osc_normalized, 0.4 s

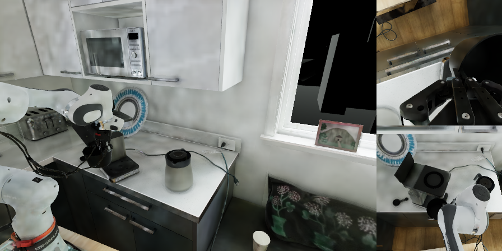R 327 -28 223, 10 26 -96, 35 89 28, 5. Camera -283 -719 693, 86 36 -37, 38 -93 -1

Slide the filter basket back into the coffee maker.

[0.204, -0.188, 0.079, 0.000, 0.003, 0.075, 1.00]
